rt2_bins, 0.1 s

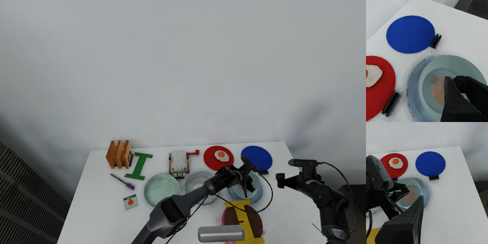R 261 -364 262, 69 -8 -72, -11 -99 1, 97. L 344 -248 114, 33 -62 -71, -88 -47 0, 22. Camera -101 59 959, 70 -2 -71, -5 -100 -2

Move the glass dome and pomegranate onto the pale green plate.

0 128 128 128 128 128 128 4 128 128 129 128 128 128 255
